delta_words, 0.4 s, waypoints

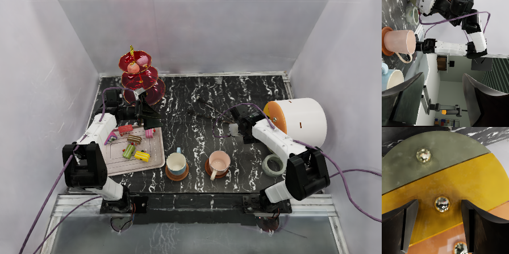R 312 811 463, 49 78 40, -10 -40 91, 61. L -144 705 453, 99 8 8, 7 -100 3, 54. Camera 953, -2 86 51, 100 2 0

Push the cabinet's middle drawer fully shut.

R right 2 up 2 away 2 ccw 1 tipleft 1 open 1 L right 0 tipaway 0 open 1
